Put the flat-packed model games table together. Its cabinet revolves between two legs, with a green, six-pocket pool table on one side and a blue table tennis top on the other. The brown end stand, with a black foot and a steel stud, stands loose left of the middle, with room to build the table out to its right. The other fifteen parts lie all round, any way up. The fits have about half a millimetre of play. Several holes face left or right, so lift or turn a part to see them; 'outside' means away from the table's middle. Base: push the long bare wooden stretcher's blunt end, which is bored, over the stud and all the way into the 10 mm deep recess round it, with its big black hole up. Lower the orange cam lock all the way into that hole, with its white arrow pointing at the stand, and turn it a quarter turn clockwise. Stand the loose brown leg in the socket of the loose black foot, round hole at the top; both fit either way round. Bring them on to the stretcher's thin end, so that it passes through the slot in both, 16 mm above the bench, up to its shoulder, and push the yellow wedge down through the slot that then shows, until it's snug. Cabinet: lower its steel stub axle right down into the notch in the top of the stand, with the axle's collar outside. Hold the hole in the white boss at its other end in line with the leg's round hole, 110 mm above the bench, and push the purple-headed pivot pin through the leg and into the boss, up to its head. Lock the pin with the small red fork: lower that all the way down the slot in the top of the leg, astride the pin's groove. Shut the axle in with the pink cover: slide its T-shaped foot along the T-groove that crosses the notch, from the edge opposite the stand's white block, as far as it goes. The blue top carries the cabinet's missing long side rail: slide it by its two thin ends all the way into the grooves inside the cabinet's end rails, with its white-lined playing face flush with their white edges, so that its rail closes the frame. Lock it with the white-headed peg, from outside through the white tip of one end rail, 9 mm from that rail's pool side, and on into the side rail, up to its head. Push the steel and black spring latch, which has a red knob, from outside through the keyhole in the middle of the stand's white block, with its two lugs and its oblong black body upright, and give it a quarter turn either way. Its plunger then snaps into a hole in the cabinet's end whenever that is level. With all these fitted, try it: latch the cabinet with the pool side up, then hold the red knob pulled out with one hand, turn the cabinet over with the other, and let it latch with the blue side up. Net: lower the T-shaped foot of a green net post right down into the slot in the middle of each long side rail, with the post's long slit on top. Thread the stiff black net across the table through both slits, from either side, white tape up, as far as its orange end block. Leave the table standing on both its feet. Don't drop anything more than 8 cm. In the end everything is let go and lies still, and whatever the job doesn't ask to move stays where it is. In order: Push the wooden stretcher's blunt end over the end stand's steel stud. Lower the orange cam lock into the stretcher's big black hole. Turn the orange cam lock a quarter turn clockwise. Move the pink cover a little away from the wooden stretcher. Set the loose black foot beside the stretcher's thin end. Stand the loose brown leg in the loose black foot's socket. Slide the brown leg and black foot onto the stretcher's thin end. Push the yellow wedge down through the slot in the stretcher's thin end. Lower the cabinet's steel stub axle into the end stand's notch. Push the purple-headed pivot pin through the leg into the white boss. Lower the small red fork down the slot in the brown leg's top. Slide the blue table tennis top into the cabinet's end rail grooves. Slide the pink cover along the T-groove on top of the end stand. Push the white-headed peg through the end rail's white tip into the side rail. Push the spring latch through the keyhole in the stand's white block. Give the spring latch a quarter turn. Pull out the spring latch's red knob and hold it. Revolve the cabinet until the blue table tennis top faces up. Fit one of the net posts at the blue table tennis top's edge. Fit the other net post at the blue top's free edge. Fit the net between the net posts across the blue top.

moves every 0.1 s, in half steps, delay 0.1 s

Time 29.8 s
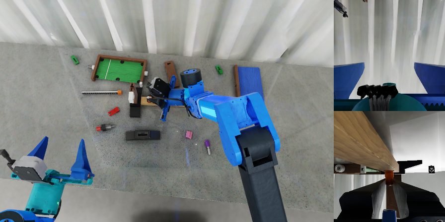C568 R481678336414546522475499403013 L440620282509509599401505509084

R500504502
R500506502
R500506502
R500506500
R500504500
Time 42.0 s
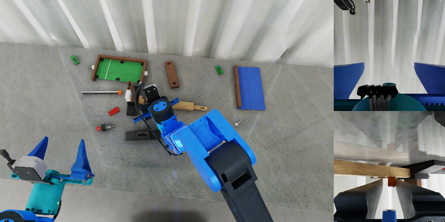C568 R480681337460549577411497455022 L440620282509509599401505509084

R494496500
R496496500
R496498500
R496498500
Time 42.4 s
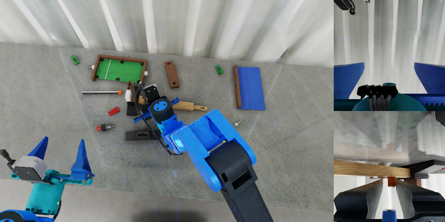C568 R480681337459549577411497455022 L440620282509509599401505509084

R496498500
R496498500
R498498500
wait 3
R507488486500500500514
R515480469500500500514
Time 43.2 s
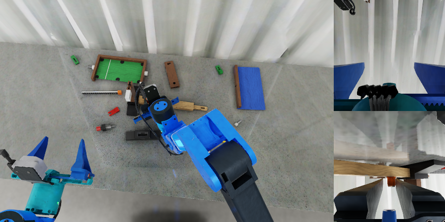C568 R481681336459549577411497455027 L440620282509509599401505509084

R522472465490508508508
R525468469481516515500
R531474471463530526500
R539482468449540532500
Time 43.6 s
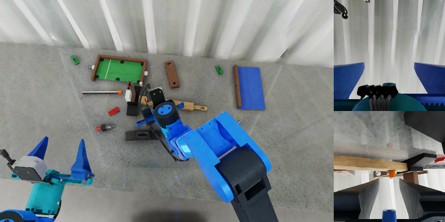C568 R485676330461553575409488460035 L440620282509509599401505509084

R543488466441548533500
R545492466441552533500
R542496462441556531500
R540496464443560531500
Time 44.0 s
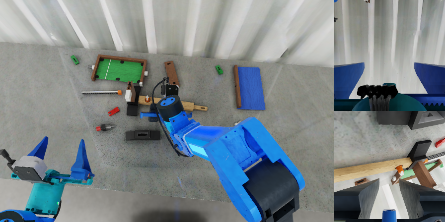C568 R493673324470572562408461502035 L440620282509509599401505509084

R540498464447562526500
R540498464449564524500
R542502464451566520500
R544504464451570518500
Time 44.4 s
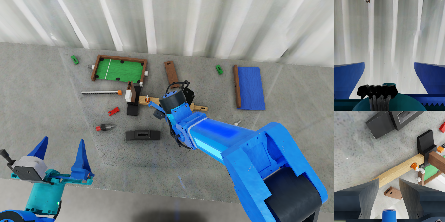C568 R499673319478585548422455543035 L440620282509509599401505509084

R542508462453572514500
R542512460454572512500
R542516460458574508500
R544520460458576506500
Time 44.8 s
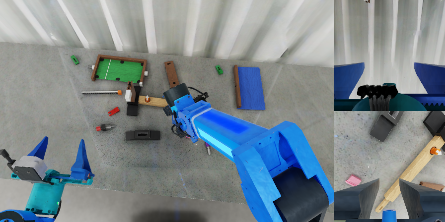C568 R506674313487594531454467582035 L440620282509509599401505509084

R544522460460574502500
R542522460462572498500
R534520464468562495500
R531516469474552495500
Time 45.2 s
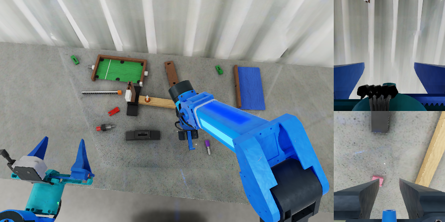C568 R514678308496599510500490599035 L440620282509509599401505509084

R525512473478540495500
R521510477482534495500
R515506483488522495500
R509502488492510496500
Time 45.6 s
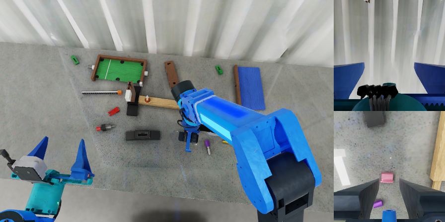C568 R517680305498600502518498598035 L440620282509509599401505509084

R508500492496504496500
R506500492
R508500492
R508500492
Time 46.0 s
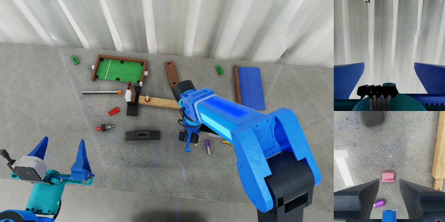C568 R517680304498600501521499598035 L440620282509509599401505509084

R506500494
R504500498
hold
hold
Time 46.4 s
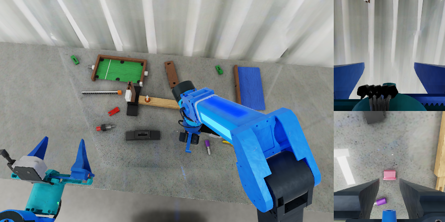C568 R518680304500600500521500598035 L440620282509509599401505509084

hold
R500510500
R500518500
R500522500
R500520500
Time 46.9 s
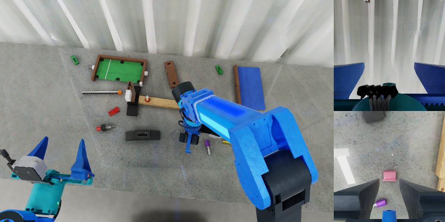C568 R518683304500600500522500598035 L440620282509509599401505509084

R500520500
R500518502
R500516500
R500516500
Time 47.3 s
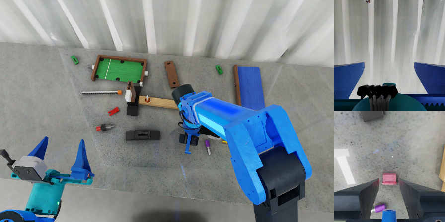C568 R518686304500600500522500598035 L440620282509509599401505509084

R500516500
R500510500
R500504500
hold
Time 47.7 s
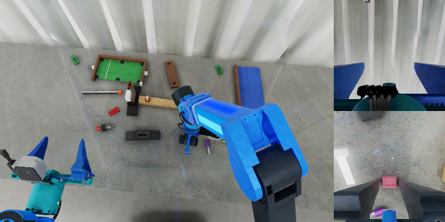C568 R518688304500600500522500598035 L440620282509509599401505509084

hold
R500502500500500500477
R500502500500500500477
R500500500500500500487
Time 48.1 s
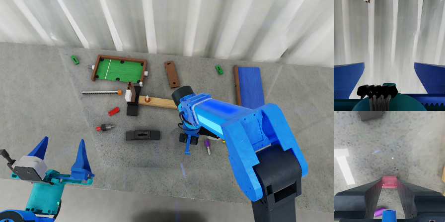C568 R518688304500600500522500598023 L440620282509509599401505509084

R500500500500500500491
R500500500500500500491
R500500500500500500490
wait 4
R500480500
R500462500
R495458488500512500490
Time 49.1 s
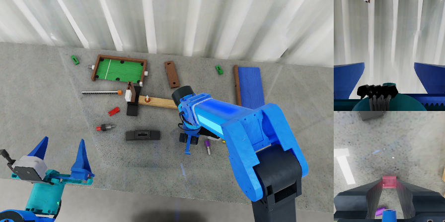C568 R518687303500600499522501598023 L440620282509509599401505509084

R491466480500526502490
R493484478500522502490
R491494478498522502490
R489498482500522502490
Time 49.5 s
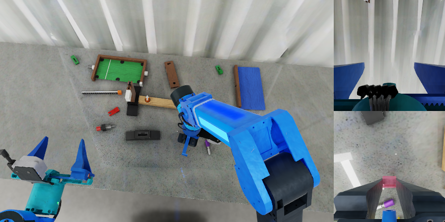C568 R517682300500600499535501594023 L440620282509509599401505509084

R487500483500522502490
R489500484500520502490
R494496492500514502490
R494496492500512502490
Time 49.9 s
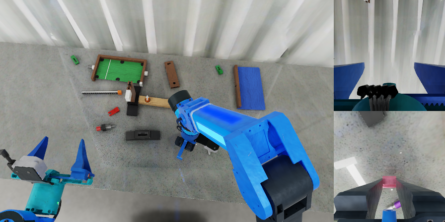C568 R516683297501600499545501589023 L440620282509509599401505509084

R491496488500514502490
R489498484500516504490
R491498488500512504490
R492496496500506504490
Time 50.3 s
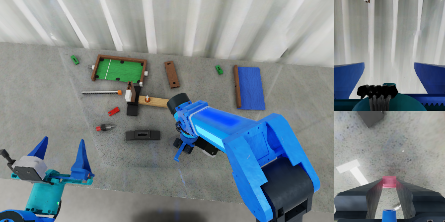C568 R516683295500600499552501585023 L440620282509509599401505509084

R492494498
R494494498
R494494498
R494494498
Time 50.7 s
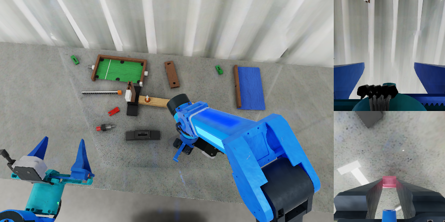C568 R515683295500600499554501584023 L440620282509509599401505509084

R496496498
R498498498
hold
hold
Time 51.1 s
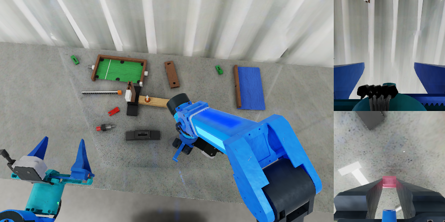C568 R515683295499600499554502584023 L440620282509509599401505509084

hold
R500508500502502498490
R500514500
R500518502
R502520504
R504520502
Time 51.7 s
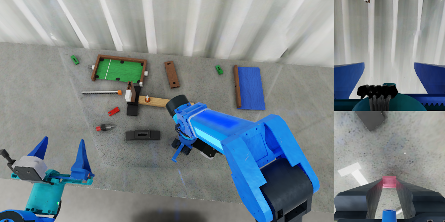C568 R514685295499600499554501584023 L440620282509509599401505509084

R502514502
R504512502
R504512502
R504512500
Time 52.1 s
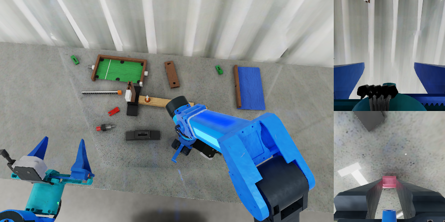C568 R514686295499600500554501584023 L440620282509509599401505509084

R504512500
R504508502
R504506502
R504506502
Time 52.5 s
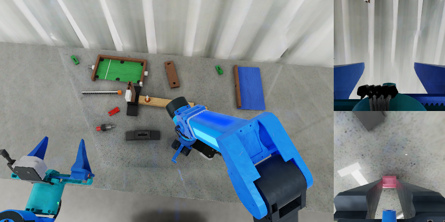C568 R514687295499600499554501584023 L440620282509509599401505509084

R504506502
R502504502
hold
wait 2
R502500500502500498514
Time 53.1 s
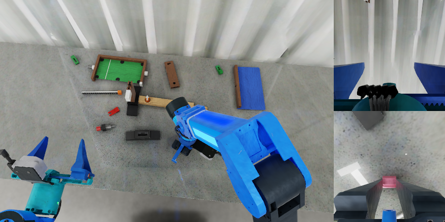C568 R515688295499600499554501584023 L440620282509509599401505509084

R500500500502500498509
R500500500500500500505
hold
hold
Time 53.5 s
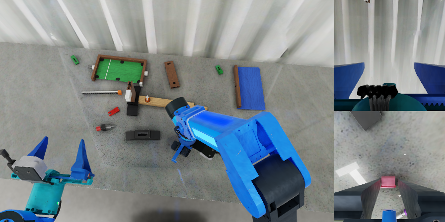C568 R515688295500600501554499584032 L440620282509509599401505509084

hold
hold
hold
hold
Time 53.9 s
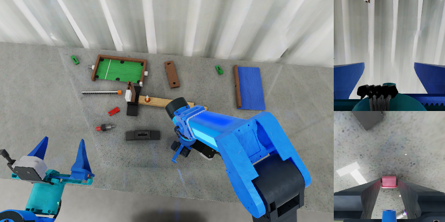C568 R515688295500600500554500584032 L440620282509509599401505509084

hold
hold
R500480500500500500510
R500460500500500500510
R496442502502490502506
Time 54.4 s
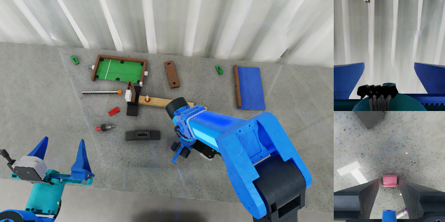C568 R515686295500600499554501584038 L440620282509509599401505509084

R492438502502480506500
R488456503503456512500
R482474505503438518500
R480488507505426520500
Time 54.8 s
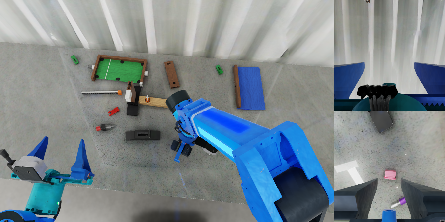C568 R513677295495600500538502592041 L440620282509509599401505509084

R478492507509422522500
R476494509515420523500
R476494511519420523500
R476494511523422523500
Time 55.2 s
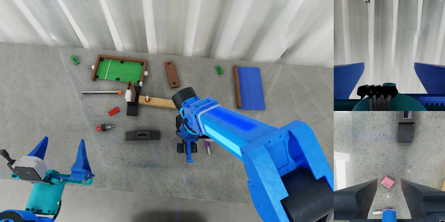C568 R509676296481598498492500600041 L440620282509509599401505509084

R474494511525422523500
R475496513529422523500
R477496515531424523500
R478500511533426521500
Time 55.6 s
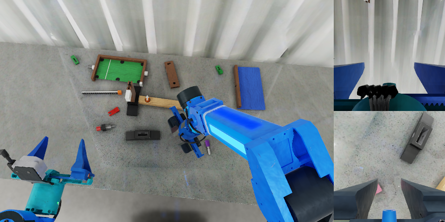C568 R505675297465594499444480581041 L440620282509509599401505509084

R476502511535426520500
R476502511539426522500
R477500513543428522500
R477500513545430522500
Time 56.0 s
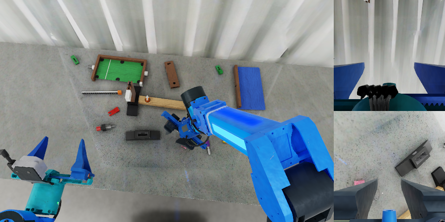C568 R501676298454589499422460549041 L440620282509509599401505509084

R477500513547430522500
R477500513549432522500
R477500513551434522500
R477500513555436522500
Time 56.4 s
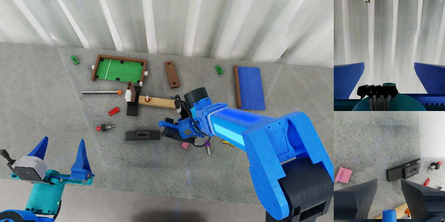C568 R497676299441581500419441495041 L440620282509509599401505509084

R474500511557436524500
R474498511559438523500
R474498511559438523500
R477498513561440523500
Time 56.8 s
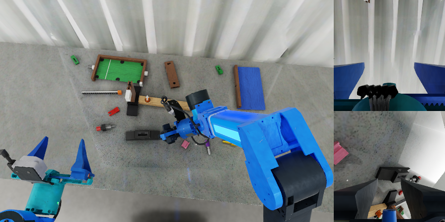C568 R494677300432573500435440454041 L440620282509509599401505509084

R477498513563442523500
R475496515567446525500
R475496513567446525500
R476500511565450523500
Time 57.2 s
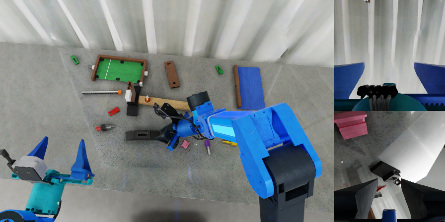C568 R491678301423564500465457417041 L440620282509509599401505509084

R478502509563454521500
R480502511557462520500
R482500511549468518500
R486510509537476514500
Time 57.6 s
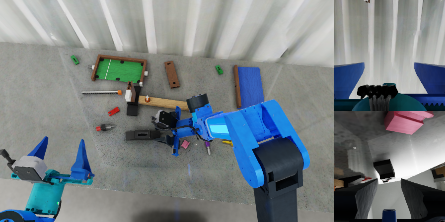C568 R488680301416555499492486401041 L440620282509509599401505509084

R488518507527482513500
R492512502514490509500
R494500502508496506500
R494492504506498506500
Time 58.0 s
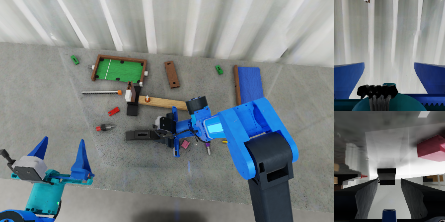C568 R487683302414551498501498400041 L440620282509509599401505509084

R496494502
R496494500
R496494500
R498496500
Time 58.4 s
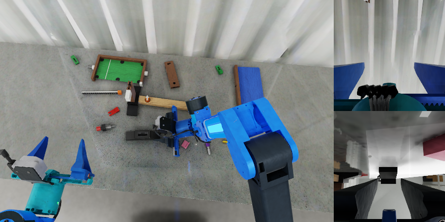C568 R487683302414550499501500400041 L440620282509509599401505509084

hold
hold
hold
hold
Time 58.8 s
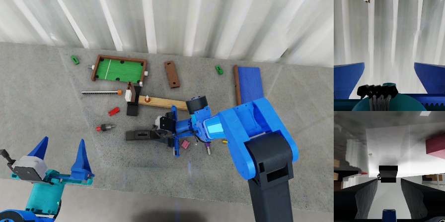C568 R486682302413549499502501400041 L440620282509509599401505509084

R494506500
R486510503
R482512503
R480510503
R482510503
